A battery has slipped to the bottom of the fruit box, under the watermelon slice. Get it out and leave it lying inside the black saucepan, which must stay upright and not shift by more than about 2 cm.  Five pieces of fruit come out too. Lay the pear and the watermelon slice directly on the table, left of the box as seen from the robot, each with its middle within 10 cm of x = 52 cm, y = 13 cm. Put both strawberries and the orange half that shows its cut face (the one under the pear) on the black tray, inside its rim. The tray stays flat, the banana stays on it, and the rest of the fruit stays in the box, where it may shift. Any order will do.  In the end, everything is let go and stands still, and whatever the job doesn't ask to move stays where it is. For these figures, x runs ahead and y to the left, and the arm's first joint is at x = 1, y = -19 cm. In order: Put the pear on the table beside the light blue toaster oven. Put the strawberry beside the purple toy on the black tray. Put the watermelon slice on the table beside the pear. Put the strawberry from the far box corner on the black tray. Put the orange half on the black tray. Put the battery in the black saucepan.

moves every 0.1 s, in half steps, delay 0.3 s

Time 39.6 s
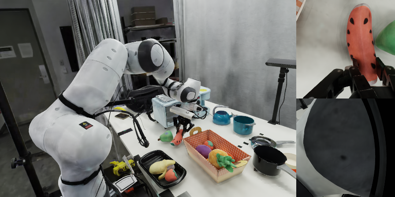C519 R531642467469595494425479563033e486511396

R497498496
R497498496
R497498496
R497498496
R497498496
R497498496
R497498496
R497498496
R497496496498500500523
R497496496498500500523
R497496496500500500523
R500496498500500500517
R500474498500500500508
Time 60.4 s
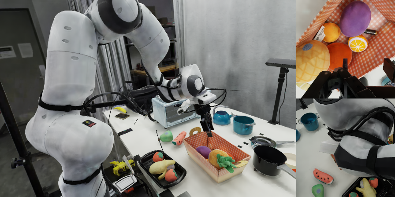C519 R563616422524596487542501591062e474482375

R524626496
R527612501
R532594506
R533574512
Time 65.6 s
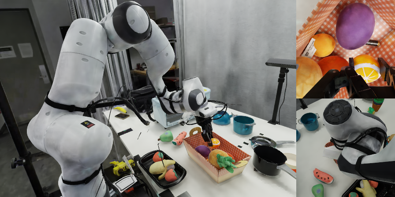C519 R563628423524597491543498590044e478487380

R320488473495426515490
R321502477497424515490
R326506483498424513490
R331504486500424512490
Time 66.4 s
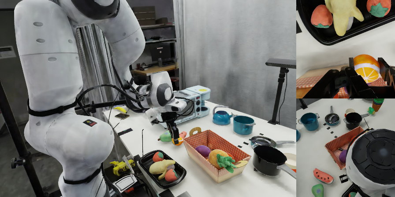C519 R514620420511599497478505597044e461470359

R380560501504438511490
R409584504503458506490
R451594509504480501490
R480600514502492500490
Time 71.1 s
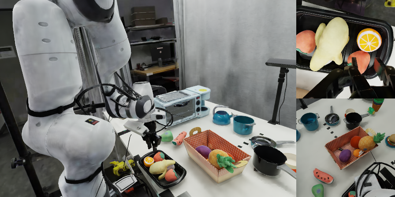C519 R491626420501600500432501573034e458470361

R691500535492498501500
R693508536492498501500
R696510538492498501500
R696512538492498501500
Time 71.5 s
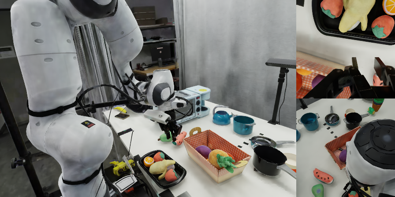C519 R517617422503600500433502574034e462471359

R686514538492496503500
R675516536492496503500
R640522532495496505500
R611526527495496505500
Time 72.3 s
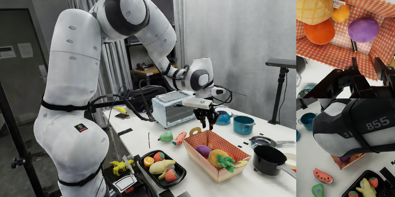C519 R561612429506600496435506576034e478482371

R513524504499496506500
R511524504499496506500
R511524504499496504500
R507520505
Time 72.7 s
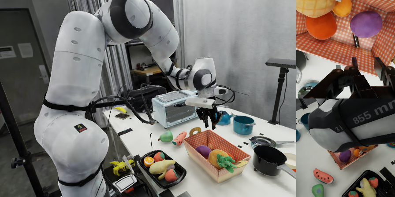C519 R565613430506600496435507576034e481484373

R503512506
R501502504
R498496502
R498492498
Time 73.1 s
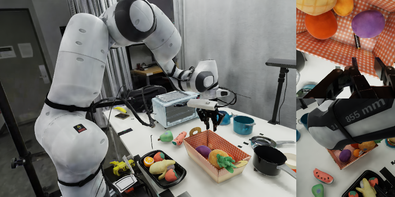C519 R566616430504600495434506574034e483486374

R495494497
R495496497
R495496497
R495496497
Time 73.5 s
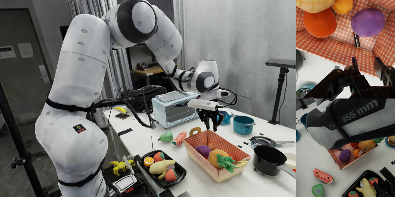C519 R567616431503600495433506574034e484487375

R495496497
R495496497
R495496497
R495498497
R495498495
R495500495
R495502497
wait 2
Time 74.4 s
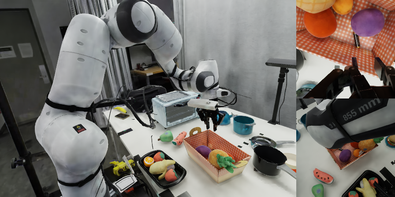C519 R567616431503600495433506574034e483487374

hold
hold
hold
R502520502
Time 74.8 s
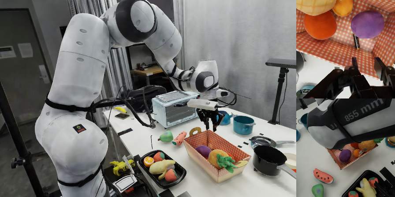C519 R566616430503600495433506574034e483486374

R502540502497502496500
R503578504497504494500
R505612507495506493500
R507630507495506493500
R511634506495506493500
R517618503495504495500
R521602502495502495500
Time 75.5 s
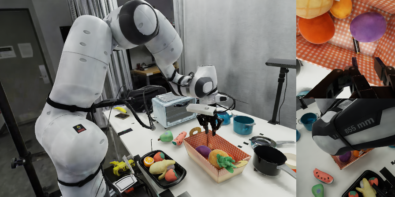C519 R564624430503600495434506575034e485489376

R526578508497502494500
R528562509497502494500
R528550509
R523544506
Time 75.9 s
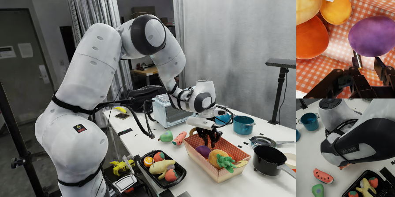C519 R563640428504600493435508575034e489497382

R521542502
R521540502
R521534502
R521526504
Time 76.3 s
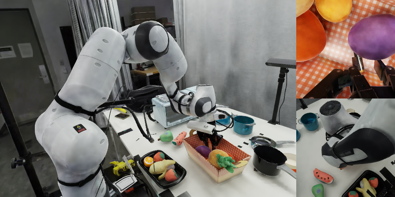C519 R564645429505600493435508575034e491500384

R519522507
R519518507
R519518507
R519518507
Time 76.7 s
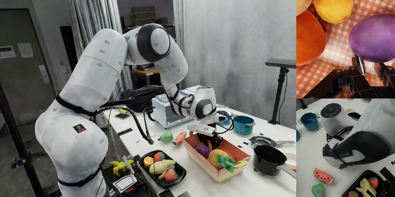C519 R564647428504600492435509575034e492502384

R517516505
R513512504
R509506503
R506500501
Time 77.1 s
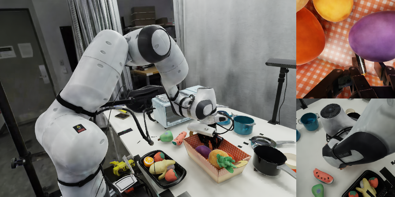C519 R565648429505600492436509576034e492503385

R502496500
R500496498
R497498496
R497498496
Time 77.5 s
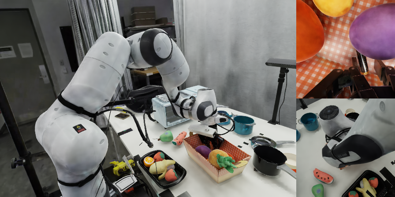C519 R567650430506599492436510576034e494505386

R497498496
R495498497
R495498497
R495498497
R495498497
R495498497
R495498497
R495498497
R495498497
R497498496
R498496498
R498496498
R498496498
R498496498500500500466
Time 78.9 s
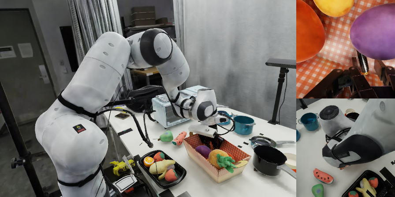C519 R567650429506599492436510576034e494505385

R498496498500500500466
R498496498500500500469
R498498498500500500478
R500500500500500500486
R500500500500500500487
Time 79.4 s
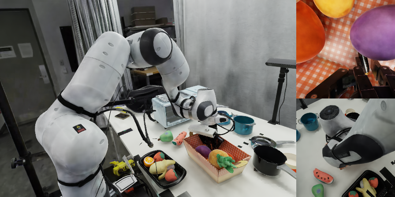C519 R567650429506599492436510576018e493505385

R499478504502500500487
R499454506
R496422509
R492398510
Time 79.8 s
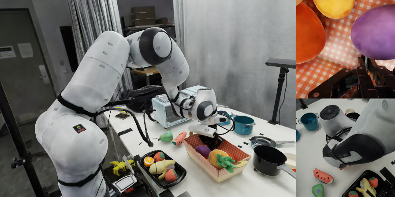C519 R566649429506599492436510576013e493504385

R487366508
R487344504
R511338484
R538342463498498502490
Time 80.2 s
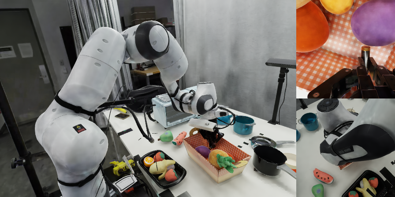C519 R567640431507600493436510576013e491499382

R577388431501494506490
R610434411503488508490
R638478400506486509490
R651506404508486511490
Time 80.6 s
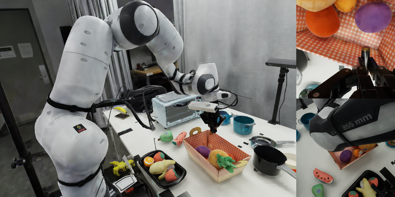C519 R570616429507600493436510576013e485488375

R653520415510486510490
R656526429510486510490
R648538443512486510490
R644546452512486510490
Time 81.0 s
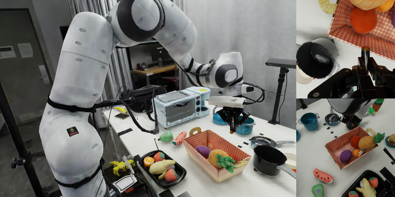C519 R588608410505600493432508573013e490488367

R611558476512488508490
R585566497512490508490
R552554519511492506490
R532538531511494506490
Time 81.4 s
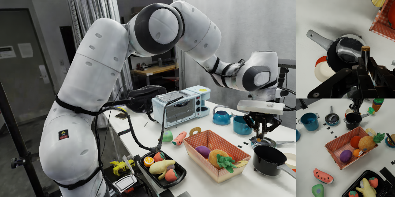C519 R607610395502600495429505570013e501496364

R520522533509494504490
R516512530509496504490
R513510526509496504490
R512510522509496504490
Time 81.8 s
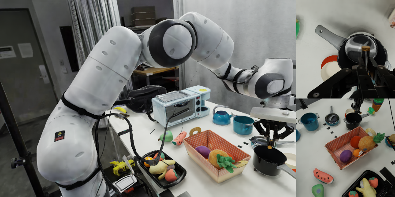C519 R613617392501600496427503568013e507503363

R513512518509498503490
R514508512
R512502508
R507498505
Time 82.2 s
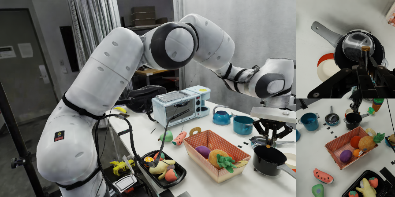C519 R614617395499600498426501567013e508505363

R501494504
R498496500
R496496499
R495498497
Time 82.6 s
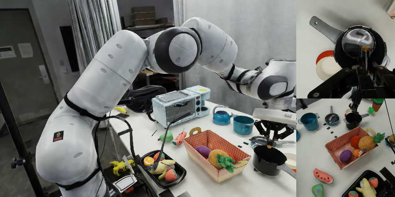C519 R616619396499600501426499567013e510507363

R495498497
R495498497
R495498497
R495498497
R495498497
R495498497
R495498497
R495498497
R495498497
R495498497
R496498499
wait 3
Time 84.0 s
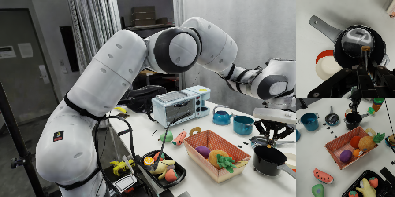C519 R616618396499600501426499567013e510507363

hold
hold
hold
R502524500
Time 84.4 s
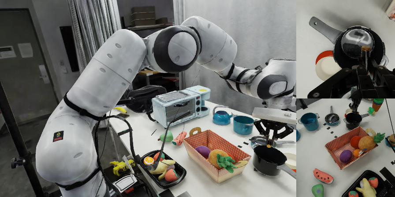C519 R615618396499600501426499567013e509507363

R504546499
R506578499
R512606500
R514620501
R515624505
R518604509
R521582513
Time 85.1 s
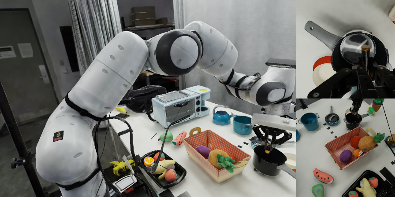C519 R614626395498600500426499567013e511510363

R525562514
R527550515
R527536515
R527526513
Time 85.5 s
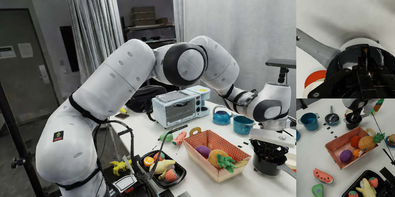C519 R612641394498600499426499567013e514517365

R527518513
R525514514
R523512512
R518508509
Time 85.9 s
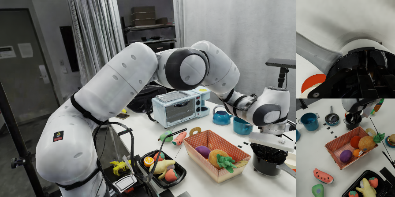C519 R613645394498600499426500567013e515520365

R513502506
R507498503
R502496502
R498496500
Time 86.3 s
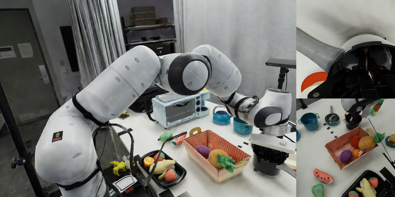C519 R615647395499600500426499567013e516522365

R496498499
R494498499
R494498499
R494498499
